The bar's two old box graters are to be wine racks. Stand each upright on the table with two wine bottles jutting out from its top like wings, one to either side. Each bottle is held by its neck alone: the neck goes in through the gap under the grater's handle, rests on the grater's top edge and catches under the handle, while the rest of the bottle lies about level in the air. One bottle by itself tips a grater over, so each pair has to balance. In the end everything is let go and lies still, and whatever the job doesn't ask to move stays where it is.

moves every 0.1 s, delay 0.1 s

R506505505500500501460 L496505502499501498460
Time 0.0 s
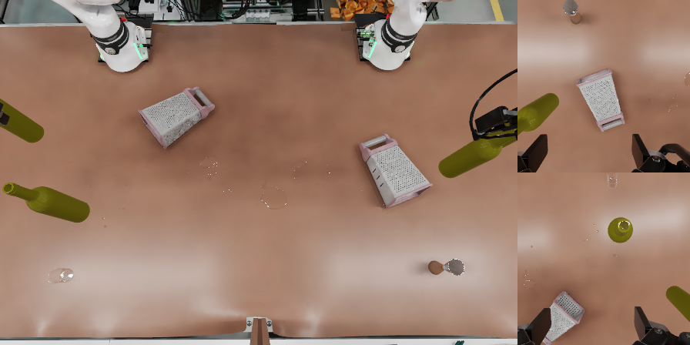C572 R361648324505600499401505510089e366598442 L625652318497600501400497498090e629600434

R512510511500499503460 L493509504499502496460
R522517519499498505460 L488515507498503493460
R528521525498498507471 L486518510497504491472
R524517526498499507487 L487515511497504492487
R523517531497499508494 L487514515496504491495
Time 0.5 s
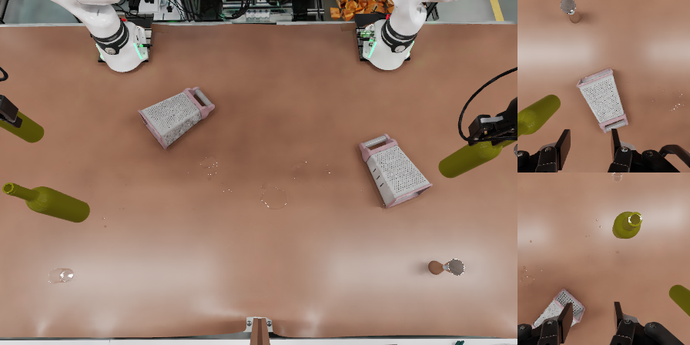C572 R369655328502600501400502508043e367598445 L621659318502600502400502502043e628599435

R522518532497499509500 L489514518496504490500
R524521534497498509500 L488516519495505490500
R518516528497499508500 L491512517496504492500
R519517527497498508500 L490515518496504491500
R519518527497498508500 L491517519496505490500
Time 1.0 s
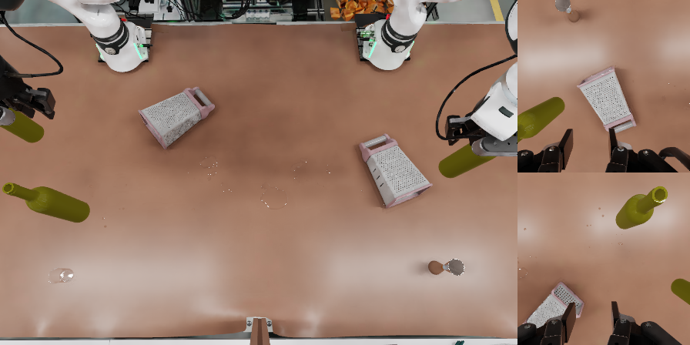C572 R379662337494600501400494505043e369597454 L616665322512599500401512508042e627598440

R522521529497498508500 L488521520496507490500
R517516525497499507500 L490516518496506492500
R518516526496498508500 L490517519496506492500
R519517527496498508500 L492518520497507491500
R523520529497497508500 L491521521497508491500
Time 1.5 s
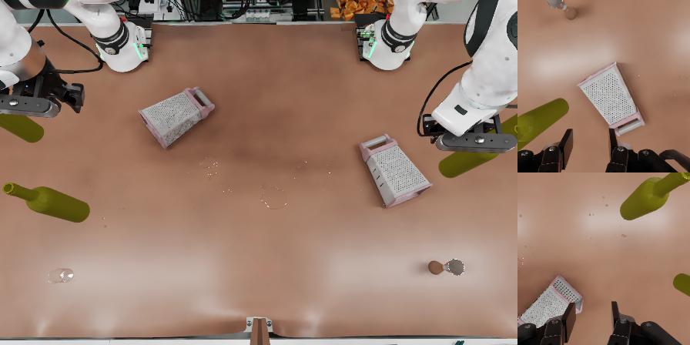C572 R388670345487599501401487501043e371597460 L612674327521598497404522517042e626597444

R517516524497498507500 L492516518497506492500
R517516524497497507500 L493517519497507493500
R518517524497497507500 L494517520497508493500
R521520526497496508500 L493520521497510492500
R516515521496497507500 L495515518497508494500
